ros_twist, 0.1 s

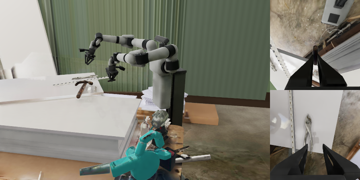R 483 -484 340, 43 4 -90, 11 -99 1, 44. L 346 -176 261, 3 -18 -98, -20 96 -18, 11. Camera 826 1701 880, -32 -88 -34, -94 34 0

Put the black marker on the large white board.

right_twist: {linear: {x: 0.000, y: 0.000, z: 0.000}, angular: {x: 0.00, y: 0.00, z: 0.00}}
right_gripper: {position: 0.045}
left_twist: {linear: {x: 0.089, y: -0.117, z: 0.009}, angular: {x: 0.00, y: -0.01, z: 0.31}}
left_gripper: {position: 0.000}
